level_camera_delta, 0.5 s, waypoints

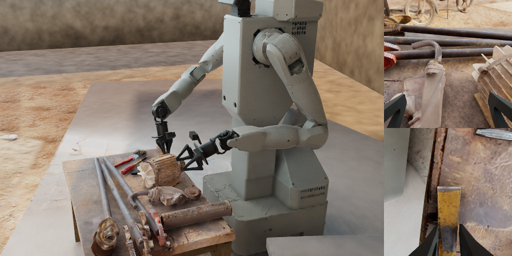R -130 866 2010, 16 95 -27, -88 2 -48, 23. L -40 741 1609, -88 37 -30, -33 -1 95, 89. Camera 889, 0 34 94, 100 0 0

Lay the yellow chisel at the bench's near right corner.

R500504499500498500515 L500497499
